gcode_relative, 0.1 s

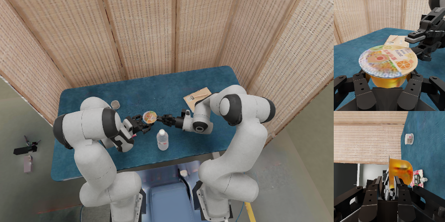R 436 34 140, 28 96 0, 0 0 -100, 24. L 449 102 109, 56 -77 -30, -81 -59 0, 61. Camera -147 10 1235, 50 -2 -86, -6 -100 -1

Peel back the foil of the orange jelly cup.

T1 G91 G1 X0.6 Y0.4 Z-0.4 A0.0 B0.0 C0.0 S23.7
T2 G91 G1 X0.0 Y0.0 Z0.0 A0.0 B0.0 C0.0 S20.7
